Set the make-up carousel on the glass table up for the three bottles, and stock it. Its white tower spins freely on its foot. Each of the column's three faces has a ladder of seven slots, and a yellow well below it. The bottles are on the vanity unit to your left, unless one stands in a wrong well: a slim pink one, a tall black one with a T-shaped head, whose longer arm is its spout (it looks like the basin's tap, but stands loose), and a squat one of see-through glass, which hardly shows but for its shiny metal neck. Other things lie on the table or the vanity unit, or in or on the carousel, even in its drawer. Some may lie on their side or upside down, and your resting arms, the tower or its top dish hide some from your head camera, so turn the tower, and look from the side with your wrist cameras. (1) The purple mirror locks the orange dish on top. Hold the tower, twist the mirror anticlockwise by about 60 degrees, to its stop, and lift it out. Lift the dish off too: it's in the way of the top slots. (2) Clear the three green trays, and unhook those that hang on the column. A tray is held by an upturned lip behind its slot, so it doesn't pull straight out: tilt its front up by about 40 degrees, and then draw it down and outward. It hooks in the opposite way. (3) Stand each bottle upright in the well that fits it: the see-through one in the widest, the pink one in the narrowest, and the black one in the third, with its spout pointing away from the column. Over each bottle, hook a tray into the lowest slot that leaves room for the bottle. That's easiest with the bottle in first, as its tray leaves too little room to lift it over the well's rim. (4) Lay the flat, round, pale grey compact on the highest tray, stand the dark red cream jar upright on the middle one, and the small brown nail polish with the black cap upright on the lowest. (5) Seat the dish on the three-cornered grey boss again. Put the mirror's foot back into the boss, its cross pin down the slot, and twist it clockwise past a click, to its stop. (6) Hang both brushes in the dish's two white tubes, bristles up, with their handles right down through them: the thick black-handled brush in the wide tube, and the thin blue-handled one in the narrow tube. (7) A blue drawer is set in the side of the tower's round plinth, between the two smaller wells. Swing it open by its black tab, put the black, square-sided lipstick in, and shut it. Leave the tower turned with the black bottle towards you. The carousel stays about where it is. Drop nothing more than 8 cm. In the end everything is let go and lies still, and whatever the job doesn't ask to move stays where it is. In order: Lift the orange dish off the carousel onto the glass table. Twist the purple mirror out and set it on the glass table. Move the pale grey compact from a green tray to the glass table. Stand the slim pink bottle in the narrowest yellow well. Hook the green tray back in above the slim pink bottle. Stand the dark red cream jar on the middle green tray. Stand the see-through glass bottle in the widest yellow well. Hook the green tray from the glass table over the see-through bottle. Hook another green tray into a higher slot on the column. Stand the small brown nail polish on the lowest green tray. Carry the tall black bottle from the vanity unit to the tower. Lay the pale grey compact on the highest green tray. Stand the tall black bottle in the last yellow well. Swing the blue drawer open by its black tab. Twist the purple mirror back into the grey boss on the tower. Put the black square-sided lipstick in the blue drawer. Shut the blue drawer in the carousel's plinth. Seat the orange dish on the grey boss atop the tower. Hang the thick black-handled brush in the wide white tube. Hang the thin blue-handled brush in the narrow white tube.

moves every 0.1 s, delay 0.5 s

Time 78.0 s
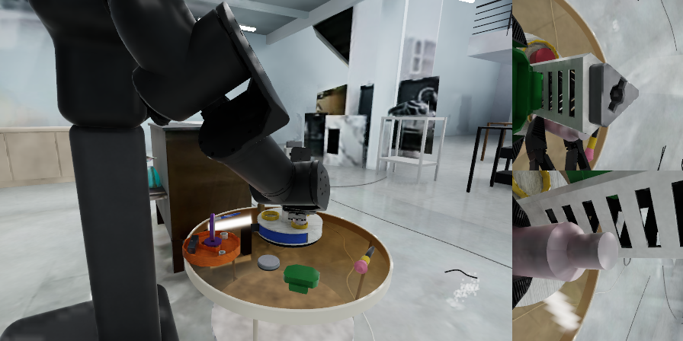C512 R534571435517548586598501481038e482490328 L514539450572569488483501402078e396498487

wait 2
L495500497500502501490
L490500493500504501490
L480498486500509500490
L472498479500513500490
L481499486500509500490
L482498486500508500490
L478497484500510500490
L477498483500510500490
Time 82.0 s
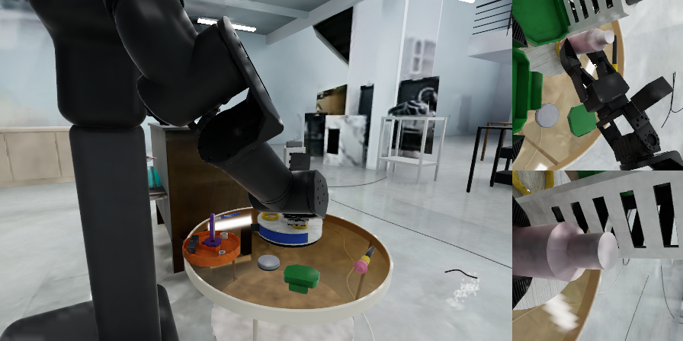C512 R534574436517547587598501480038e482492332 L490537433562569463448500414078e385489502

R499502499
R499502499
R498502499
R498502499
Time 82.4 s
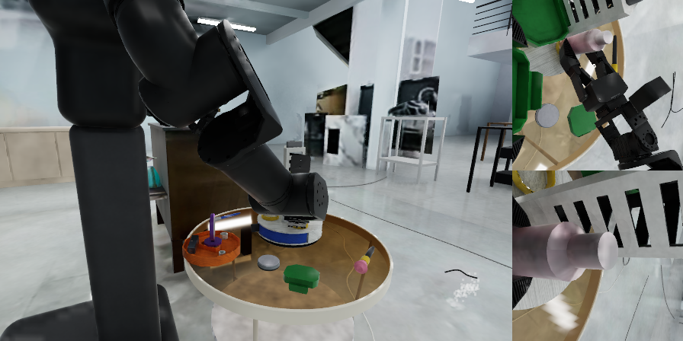C512 R535575436517547587598501480038e481493333 L490537433562569463448500414078e385489502

R499502499
R499502499
R498502499
R498502499
R499502499
R499502499
R498502499
R498502499
R499502499
R499502499
R498502499
R498502499
R499502499
R499502499
R498502499
R498502499
R498502499
R499502499
R498502499 L500499507500499500490
R498501499 L500497514500498500490
R496501498499502500490 L499494526500496500490
R495501498 L498493533500494500490
R495500498500501500490 L498494530500494500490
R494500498500503500490 L498494530500492501490
R493501497500504500490 L498493534500489501490
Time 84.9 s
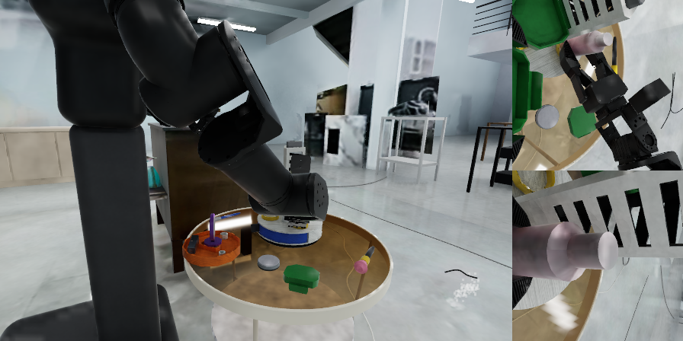C512 R535575437517546587598501481038e481493333 L490536435563569463449501414078e384488502

R493501498 L499494530501490500490
R492501498500503501490 L498495529500489500490
R490501498500505501490 L498493532500486500490
R490500498500504501490 L498495527500488500490
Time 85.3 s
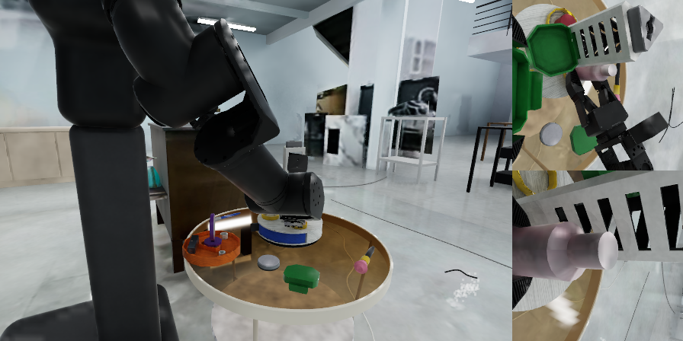C512 R534575436520547586597500477038e480493332 L490533446565569468456500410078e379483506

R490500499500505501490 L499498511500495500490
R489500499500506500490 L499501503
R487501500500507501490
R487501501500507501490
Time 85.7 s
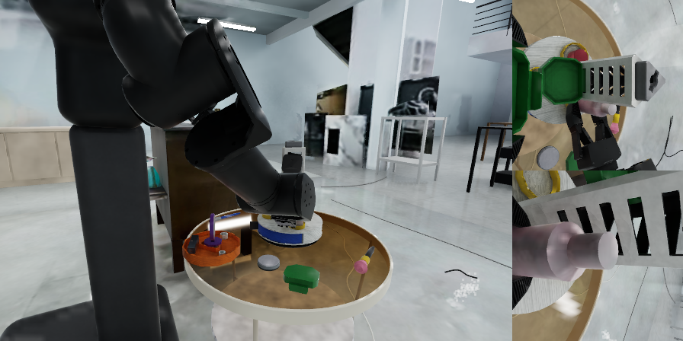C512 R532575436525547585596500472038e478493329 L489530458569569479470500405078e374481507

R487501502500507501490
R486501503500506501490
R487501504500506500490
R488501505500507500490
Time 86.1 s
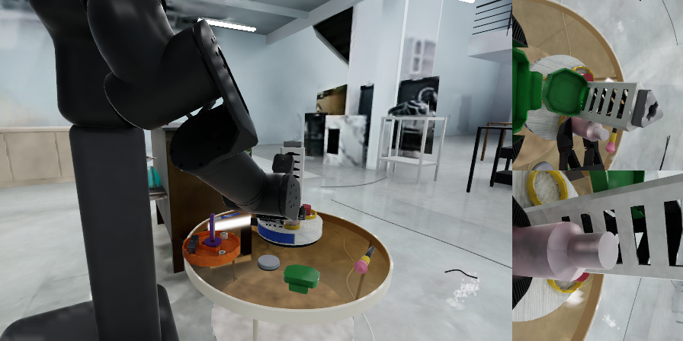C512 R528575435532547582593500464038e474494327 L489529463571569484477500403078e371480506

R487501506500507501490
R486501508500506501490
R486501509500506501490
R488501510500507501490
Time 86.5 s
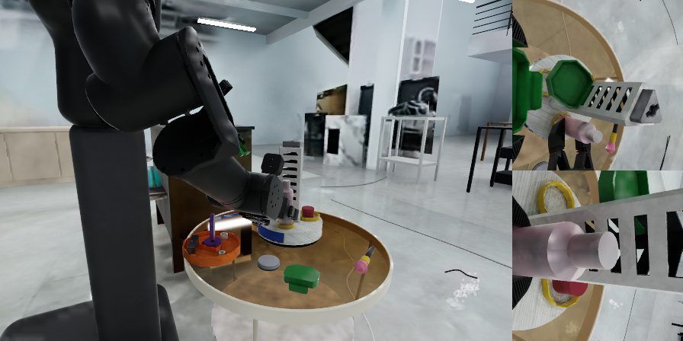C512 R524575436540547579589500455038e470495326 L489529463571569484477500403078e371480506

R487501511501506501490
R488501511501506501490
R492501509500507501490
R493501509500507501490
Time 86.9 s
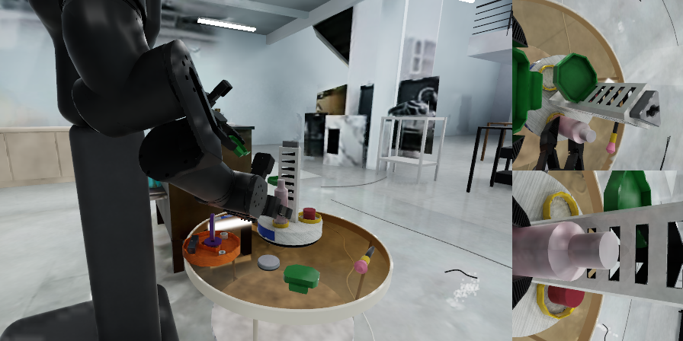C512 R521575438549547574584499445038e466497328 L489529463571569484477500403078e371480506

R494501510500507500490
R495501510500507500490
R495501510500506501490
R496501509500506501490
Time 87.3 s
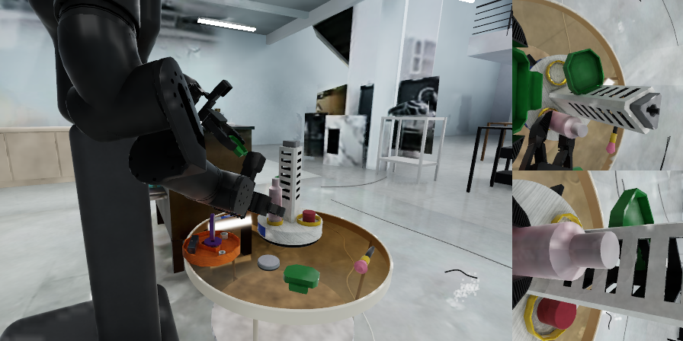C512 R517575442555547569578500437038e461499332 L489529463571569484477500403078e371480506

R498501506500504500490
R498501505500503500490
R499501505500504500490
R499501505500503501490
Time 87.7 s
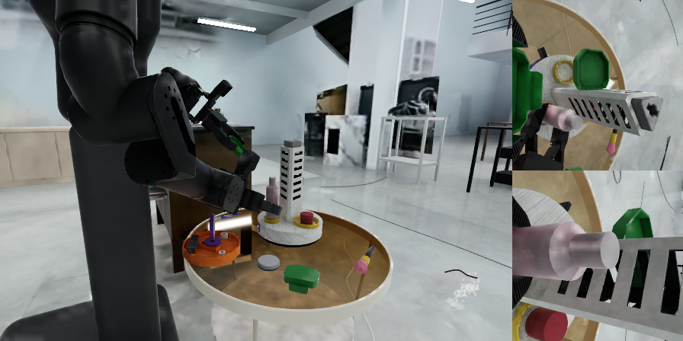C512 R515575446562547563571500430038e457501338 L489529463571569484477500403078e371480506

R499502504500502501490
R500502504500503500490e506500506
R499502503e508500505
R499502502
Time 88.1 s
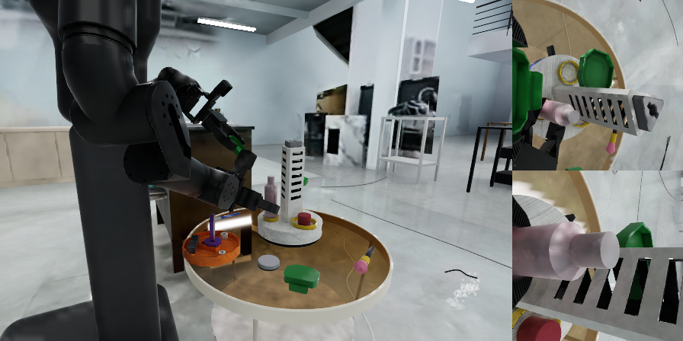C512 R515575448566547559567500425038e455502342 L489529463571569484477500403078e371480506

R499502500
R499502499
R499502499
R499502499
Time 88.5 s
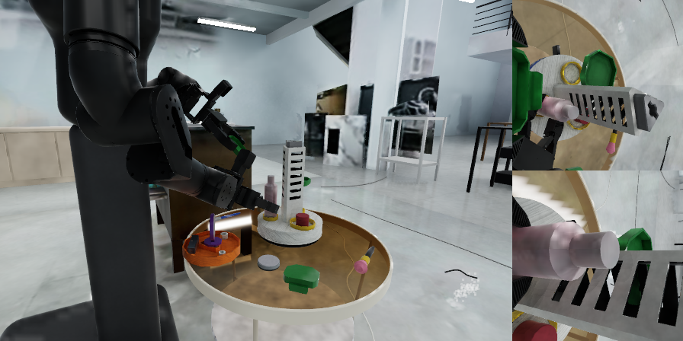C512 R515575450568547556563501422038e455503345 L489529463571569484477500403078e371480506

R499502499
R499502499
R499502499
R499502499
R500502499
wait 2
R499501499
R499501499499501501522
R500501499499501501521
R500500500500500500518
R501497501501500499507
R501498501
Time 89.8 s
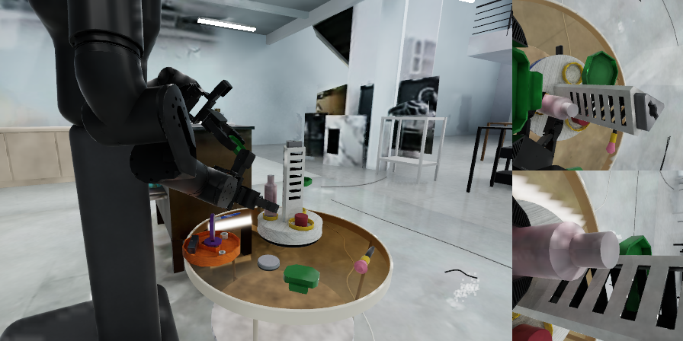C512 R515575451568546556563501423038e456503346 L489529463571569484477500403078e371480506

R501498501
R501497501
R501496502
R497494499
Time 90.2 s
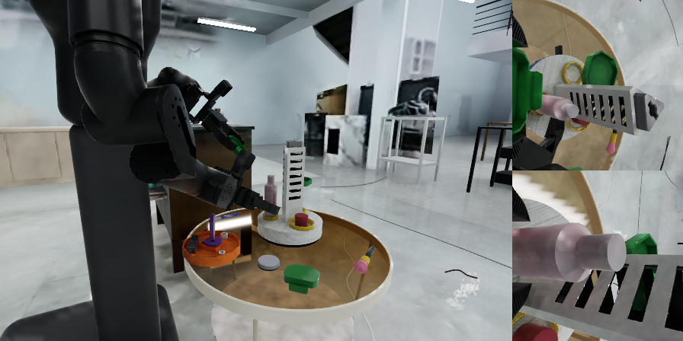C512 R514576450568548555563500422057e456503346 L489529463571569484477500403078e371480506

R494492497
R486488489 L506500496500499500490
R479482482 L511500493500498500490
R483486487 L511498492
R493490488499495501500 L518498488499497500490
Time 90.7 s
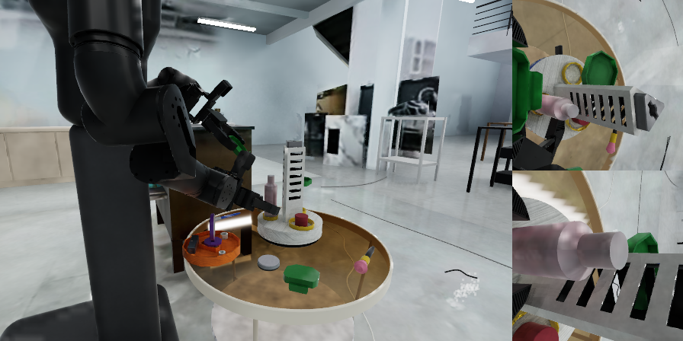C512 R514576450568547555563500422058e456503345 L489529463571569484477500403078e372480506

R500490484498490501500e518489469 L527499482499495500490
R503490482498491500500 L528497480499496499490
R506491485498490500500 L527501482499495499490
R510491485498487501500 L529505481499494500490
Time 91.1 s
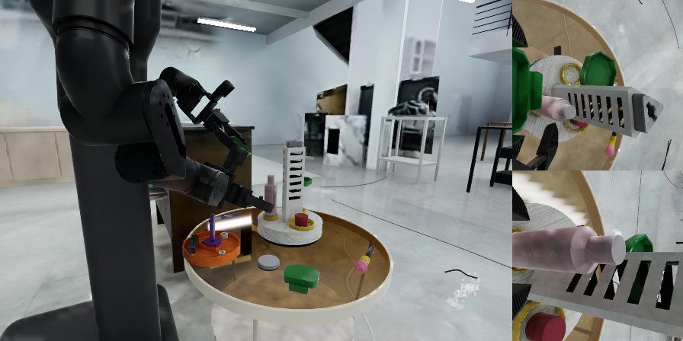C512 R509572446569547555563500422058e454502339 L490530462571569485479501402078e373483505

R514493484497489500500 L524505481499496500490
R518492488499489500500 L521513485500496500490
R519493490501487501500 L520523487500494500490
R523494488500489500500 L517524485499495500490
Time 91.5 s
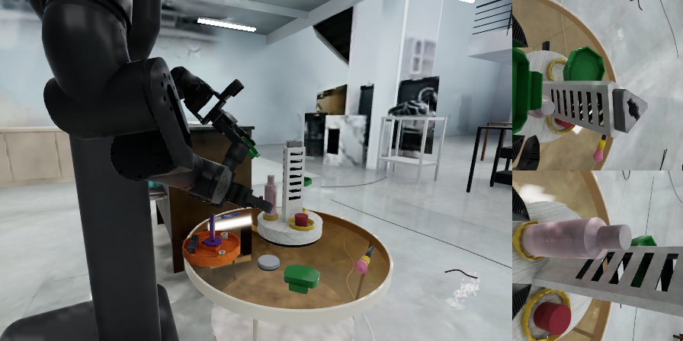C512 R507570438560551561572499430058e459498327 L500530457571569490486501401078e384492496

R526495488501487500500 L509512491
R529496487502483501500 L504502496
R537497483501483500500 L503498499
R534496487502485499500 L502498499
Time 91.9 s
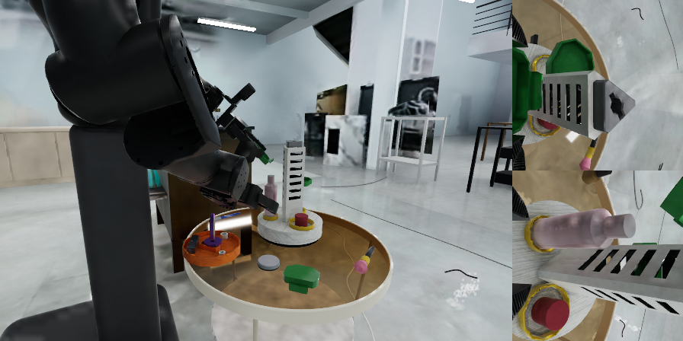C512 R510569433546555570583500445058e468492319 L509535452572569496494501400078e393498487

R526497491502490499500 L502498498
R521501496501493498500 L502498498
R517501503502494497500 L502498498
R515500506502495498500 L502498498
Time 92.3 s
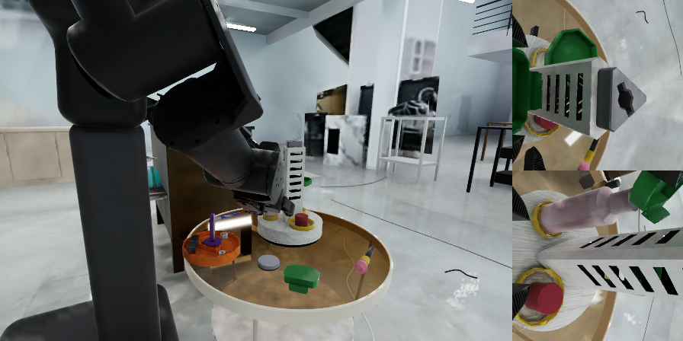C512 R519569428527555579594503465058e477486315 L512540449572570498497501400078e395500483

R511501505501496498500 L502498498
R510499504502497498500 L501498499
R508499505502497499500
R508500504501496499500
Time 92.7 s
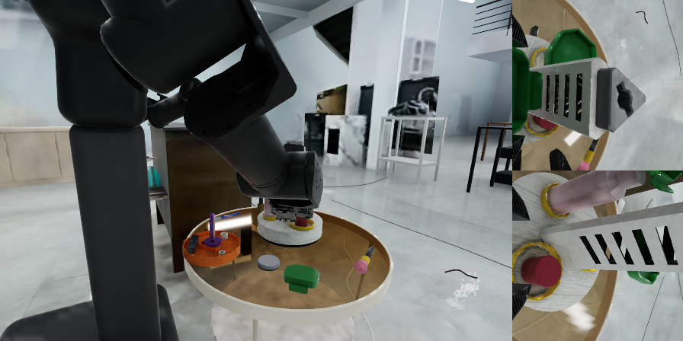C512 R527570424516553583598503479058e482484316 L512540449572570498497501400078e395500483

R509499505501496498500
R508499504501498498500
R504499503
R501498503
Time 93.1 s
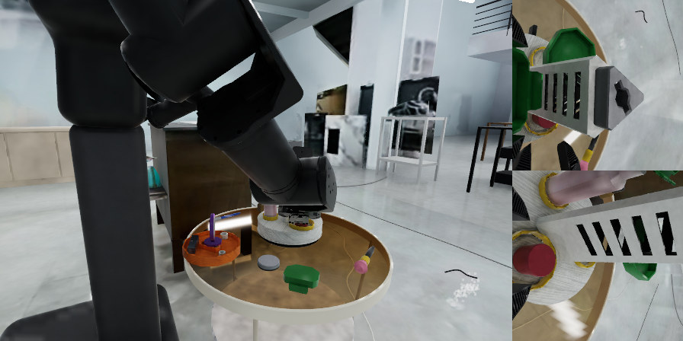C512 R532571425512551585599502485058e484485321 L513540449572570498497500400078e395500483

R500497503
R500497504
R500497504
R500497503
